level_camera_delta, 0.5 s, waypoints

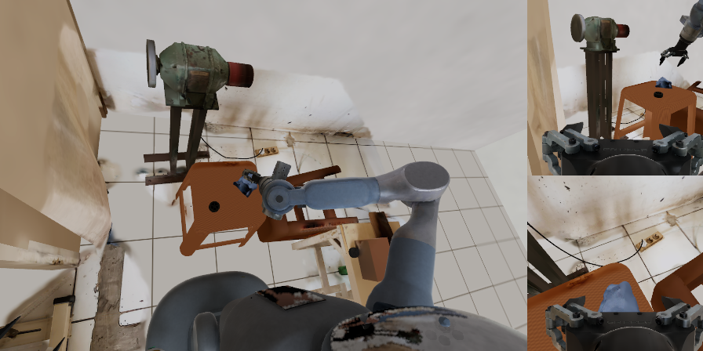R 276 819 387, 6 83 56, 97 7 -21, 103. L -244 767 -84, 42 26 87, 90 0 -43, 103. Camera 1398, 31 86 41, 94 -34 0

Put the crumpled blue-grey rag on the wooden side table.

R476508467486537497500 L500500500500500500500
